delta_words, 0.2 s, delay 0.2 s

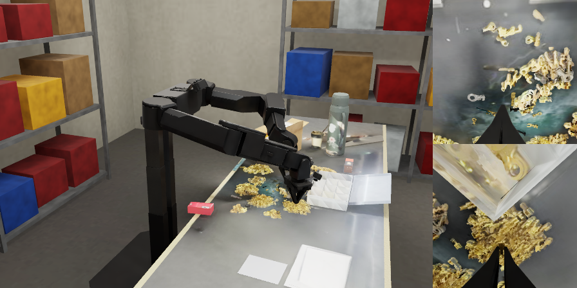R 311 762 1446, -1 100 1, 40 1 -91, 5. L 300 751 1616, 0 100 1, -41 0 -91, 0. Base. Camera 792, 0 34 94, 100 0 0

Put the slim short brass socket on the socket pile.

R right 0 tipaway 0 open 10 L right 0 tipaway 0 open 1 B500500500
